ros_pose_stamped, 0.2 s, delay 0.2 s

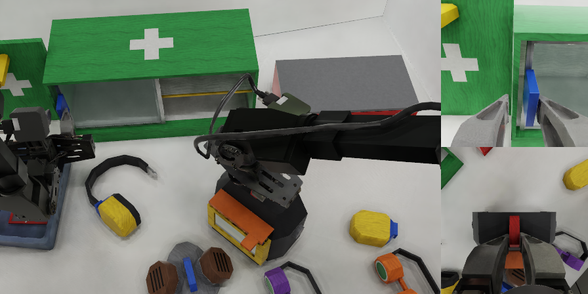R 264 -30 148, 18 -18 -97, -71 -71 0, 14. L 450 317 125, 99 1 -17, 0 -100 -1, 26. Camera -104 59 826, 55 -4 -83, -7 -100 0
right_pose: {position: {x: 0.2639, y: -0.0304, z: 0.1480}, orientation: {x: 0.916, y: -0.380, z: 0.119, w: 0.051}}
right_gripper: {position: 0.0137}
left_pose: {position: {x: 0.4498, y: 0.3173, z: 0.1249}, orientation: {x: -0.764, y: 0.001, z: -0.645, w: 0.005}}
left_gripper: {position: 0.0255}

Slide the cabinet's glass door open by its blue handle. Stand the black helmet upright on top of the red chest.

right_pose: {position: {x: 0.2650, y: -0.0301, z: 0.1576}, orientation: {x: 0.916, y: -0.380, z: 0.119, w: 0.050}}
right_gripper: {position: 0.0000}
left_pose: {position: {x: 0.4414, y: 0.3122, z: 0.1244}, orientation: {x: -0.766, y: 0.000, z: -0.643, w: 0.008}}
left_gripper: {position: 0.0258}
